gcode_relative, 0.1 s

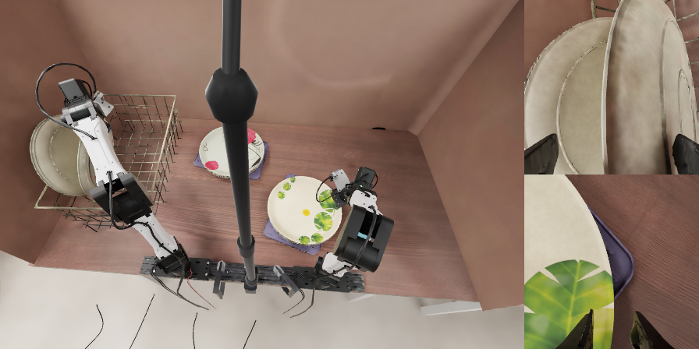R 330 -322 75, 53 11 -84, 46 -87 18, 21. L 350 586 337, 32 65 -69, -6 -71 -70, 72. Camera -180 -30 964, 54 2 -84, 8 -100 2

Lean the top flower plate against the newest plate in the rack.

T1 G91 G1 X0.0 Y0.0 Z0.0 A0.0 B0.0 C0.0 S20.3
T2 G91 G1 X0.3 Y11.5 Z1.5 A2.5 B0.2 C-1.1 S83.0
